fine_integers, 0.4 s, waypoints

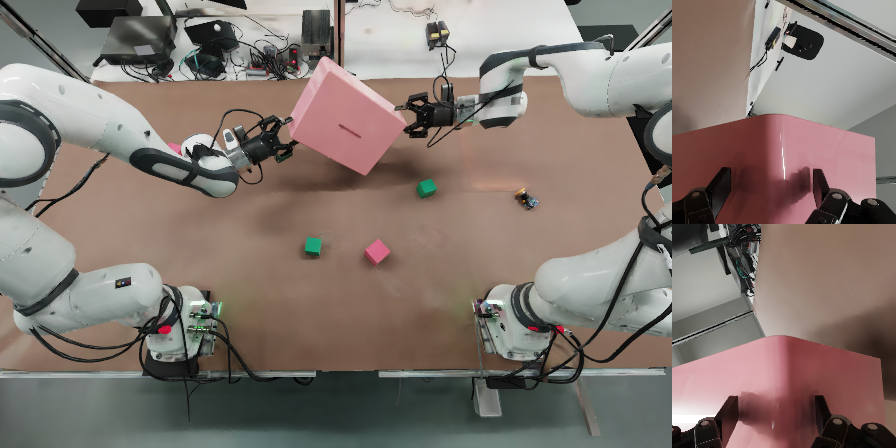R 582 -178 219, 14 94 -30, -39 -22 -89, 64. L 535 157 231, 56 -83 -2, 38 23 89, 69. Camera -52 21 935, 35 1 -94, 0 -100 -1
58151,-17798,21927,-18157,4723,1459,6400,53462,15706,23112,13769,8026,1025,6915

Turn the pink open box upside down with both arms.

55369,-14221,21853,-18581,7574,4152,3530,51734,12258,22681,13895,10837,-1285,3574
